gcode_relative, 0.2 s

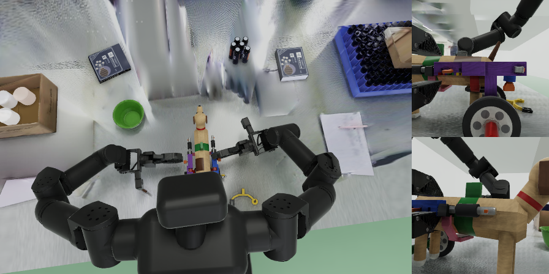R 289 -81 133, -26 97 4, 3 5 -100, 23. L 291 66 128, 2 -100 -2, -4 2 -100, 39. Camera 43 -41 1224, 30 -1 -96, -4 -100 -1

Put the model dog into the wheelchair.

T1 G91 G1 X0.0 Y0.0 Z0.0 A0.0 B0.0 C0.0 S0.0
T2 G91 G1 X-1.3 Y-25.8 Z0.0 A-0.6 B0.1 C-0.6 S38.6
